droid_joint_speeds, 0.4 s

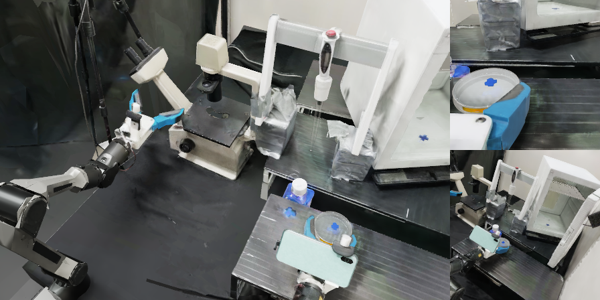R joints 0 41 -10 -5 -16 141, 335 10 172, 98 -3 -19, -3 -100 1, 89. Camera -210 14 1014, 58 31 -75, 47 -88 0

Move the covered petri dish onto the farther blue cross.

[0.01, 0.01, 0.04, 0.08, -0.08, -0.08, 0.17]
